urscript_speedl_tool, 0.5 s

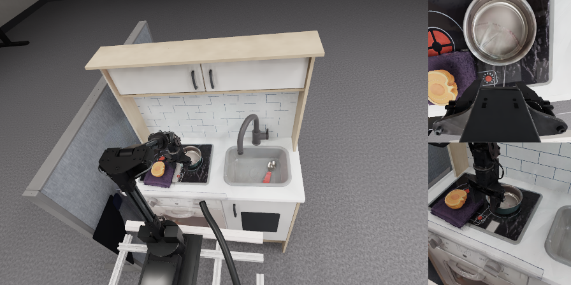R -215 696 493, 0 100 0, 97 0 -26, 46. Camera 764, -10 76 64, 99 13 0

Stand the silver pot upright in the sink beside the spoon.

speedl(in_tool([-0.003, -0.006, 0.072, 0.02, 0.02, 0.07]), a=5)
rq_move(44)
